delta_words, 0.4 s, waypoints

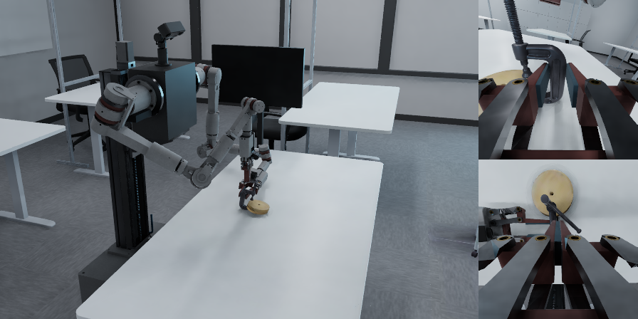R 33 722 1743, 1 100 0, -34 0 -94, 0. L 20 801 1768, -36 12 -93, -92 -19 33, 21. Camera 865, 0 34 94, 100 0 0

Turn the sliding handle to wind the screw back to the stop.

R right 2 down 1 near 8 tipaway 0 L right 0 close 21
